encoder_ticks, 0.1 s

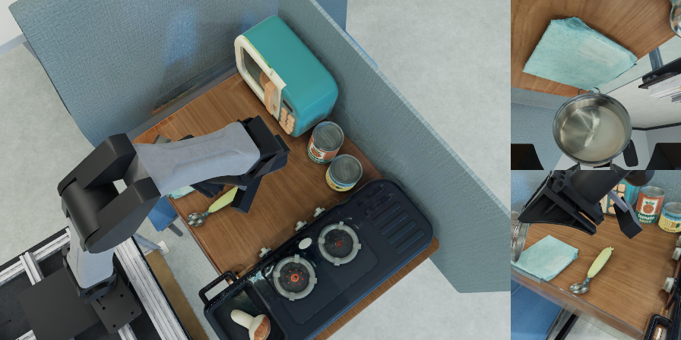R joints -4 115 78 -85 -34 44, 243 104 126, -39 59 -71, -84 -54 1, 30. Camera 226 -214 889, 17 24 -95, 81 -59 0
2003,3357,2941,1087,1659,2552,30

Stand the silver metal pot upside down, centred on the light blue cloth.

1992,3390,3001,1108,1740,2536,20
